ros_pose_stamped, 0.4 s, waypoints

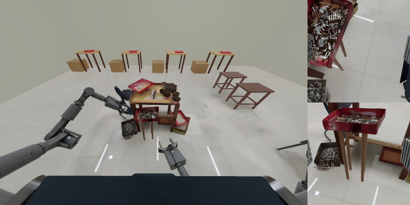R 367 -84 83, 88 29 -37, 32 -95 0, 81. L 605 237 177, 20 -64 -74, -95 -31 1, 81. Base. Camera 57 2 745, 75 0 -66, 0 -100 0
right_pose: {position: {x: 0.3674, y: -0.0837, z: 0.0828}, orientation: {x: -0.817, y: -0.132, z: -0.554, w: 0.090}}
right_gripper: {position: 0.0806}
left_pose: {position: {x: 0.6052, y: 0.2375, z: 0.1774}, orientation: {x: 0.754, y: -0.548, z: 0.289, w: 0.216}}
left_gripper: {position: 0.0806}
base: {forward: 0.0000, left: 0.0000, turn_left: 0.000}

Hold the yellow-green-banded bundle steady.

right_pose: {position: {x: 0.3674, y: -0.0835, z: 0.0829}, orientation: {x: -0.817, y: -0.132, z: -0.554, w: 0.090}}
left_pose: {position: {x: 0.6053, y: 0.2378, z: 0.1775}, orientation: {x: 0.755, y: -0.547, z: 0.289, w: 0.216}}
base: {forward: 0.0109, left: -0.0042, turn_left: 0.000}
